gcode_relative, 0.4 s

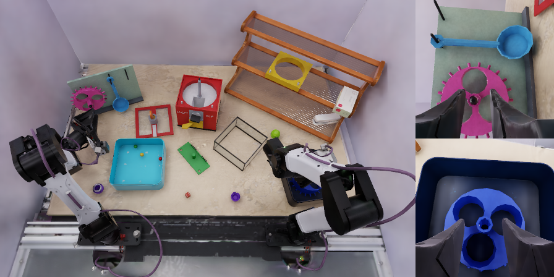R 203 -382 74, 21 -87 -44, -97 -23 -1, 46. L 405 406 117, 79 -61 -5, -10 -4 -99, 31. Camera -155 3 963, 48 -2 -88, 0 -100 2

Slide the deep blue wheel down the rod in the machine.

T1 G91 G1 X0.2 Y-0.7 Z-2.3 A0.0 B0.0 C0.0 S47.5
T2 G91 G1 X-3.1 Y-1.3 Z0.9 A0.0 B0.0 C0.0 S29.7
